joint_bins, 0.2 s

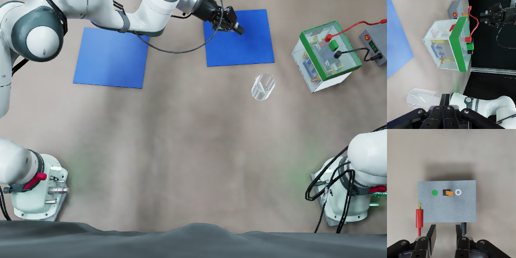R joints -6 8 -17 -125 3 134 41, 516 -743 187, 4 1 -100, -93 -38 -4, 32. L joints -20 53 -34 -80 -58 134 25, 468 -158 201, -33 -87 -36, -12 -34 93, 0. Camera -172 1 1146, 29 0 -96, 1 -100 1

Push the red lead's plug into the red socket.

128 131 129 133 129 124 128 93 128 128 128 128 128 128 128 0
